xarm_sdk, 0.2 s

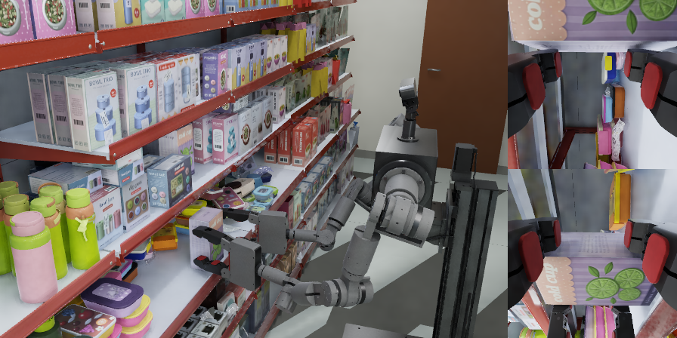R 796 -118 -200, 99 11 0, 0 1 -100, 106. L 813 58 -198, 95 -32 1, 2 4 -100, 106. Base. Camera 62 1697 774, 29 -89 -34, -95 -30 0
right.set_servo_cartesian([796.5, -117.6, -200.3, -90.0, 0.6, -83.6])
right.set_gripper_position(850)
left.set_servo_cartesian([813.1, 57.6, -198.3, -89.5, 2.5, -108.6])
left.set_gripper_position(850)
base.move(0.0, 0.0, 0.0)

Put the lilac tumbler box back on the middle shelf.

right.set_servo_cartesian([797.6, -114.7, -200.5, -90.1, 0.7, -84.2])
left.set_servo_cartesian([811.1, 48.6, -198.5, -89.6, 2.4, -108.7])
base.move(0.0, 0.0, 0.1)
